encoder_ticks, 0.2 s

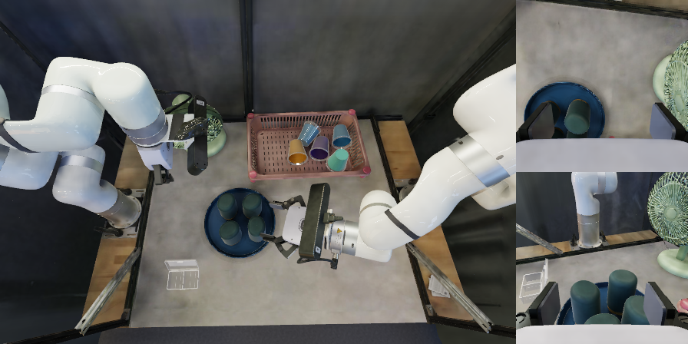R joints 30 3 -6 47 -119 47 144, -109 32 229, 31 91 -28, 95 -32 1, 81. L joints 2 -38 -2 49 4 91 -2, 22 280 328, 7 11 -99, 99 8 8, 89. Camera -278 56 883, 43 -1 -90, -4 -100 -1
2387,2086,1979,2580,689,2579,3687,81,2066,1612,2031,2610,2091,3084,2030,89

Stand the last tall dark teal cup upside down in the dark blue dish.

done
